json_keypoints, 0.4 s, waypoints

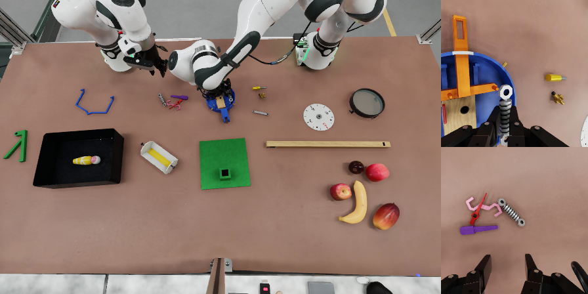R 177 -278 149, 0 0 -100, -24 -97 0, 47. L 225 48 56, -15 57 -81, -18 79 59, 15. Camera 819 26 939, -33 -2 -94, 0 100 -2
{"right": {"points": [176.9, -277.5, 269.3, 184.8, -245.3, 149.2, 169.1, -310.2, 149.3]}, "left": {"points": [243.2, -20.8, 152.6, 221.8, 61.5, 66.2, 228.1, 34.1, 45.5]}}

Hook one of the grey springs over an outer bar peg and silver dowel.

{"right": {"points": [176.9, -277.5, 268.9, 184.8, -245.1, 148.9, 168.8, -310.5, 149.0]}, "left": {"points": [244.6, -22.7, 146.8, 224.1, 53.3, 55.7, 227.8, 37.4, 43.8]}}
